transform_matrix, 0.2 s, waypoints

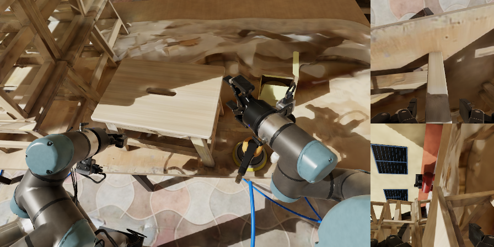R 496 22 272, 72 66 -21, -15 -15 -98, 87. L 352 379 162, 59 14 -80, 1 98 17, 65. Camera 77 -3 761, 50 21 -84, 22 -97 -11
right matrix: 0.675 -0.149 0.723 0.496 -0.738 -0.155 0.657 0.022 0.014 -0.977 -0.215 0.272; gripper: 0.087
left matrix: -0.810 0.008 0.587 0.352 0.108 0.985 0.137 0.379 -0.577 0.174 -0.798 0.162; gripper: 0.065

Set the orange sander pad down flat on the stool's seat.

right matrix: 0.652 -0.289 0.701 0.484 -0.756 -0.321 0.571 0.014 0.060 -0.902 -0.427 0.279
left matrix: -0.808 0.006 0.590 0.346 0.105 0.985 0.134 0.377 -0.580 0.170 -0.796 0.171; gripper: 0.066
